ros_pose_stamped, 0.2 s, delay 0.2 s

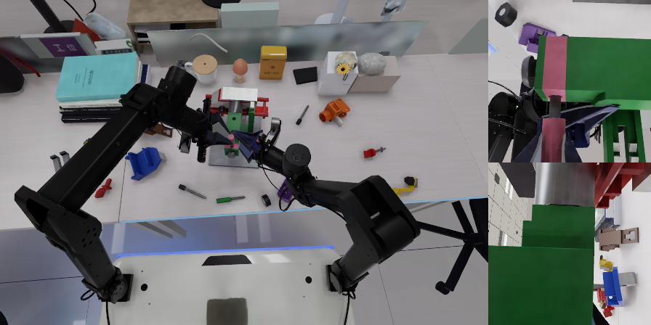R 374 -29 167, 57 82 0, 0 0 -100, 43. L 339 -10 219, -6 -72 -69, 100 -8 0, 15. Camera 32 -29 793, 39 -3 -92, -4 -100 1
right_pose: {position: {x: 0.3735, y: -0.0293, z: 0.1674}, orientation: {x: -0.676, y: 0.209, z: -0.211, w: 0.675}}
right_gripper: {position: 0.0431}
left_pose: {position: {x: 0.3394, y: -0.0099, z: 0.2192}, orientation: {x: 0.675, y: 0.625, z: -0.290, w: 0.266}}
left_gripper: {position: 0.0148}

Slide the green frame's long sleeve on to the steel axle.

right_pose: {position: {x: 0.3755, y: -0.0303, z: 0.1674}, orientation: {x: -0.676, y: 0.209, z: -0.212, w: 0.674}}
right_gripper: {position: 0.0000}
left_pose: {position: {x: 0.3403, y: -0.0109, z: 0.2078}, orientation: {x: 0.676, y: 0.622, z: -0.289, w: 0.269}}
left_gripper: {position: 0.0000}
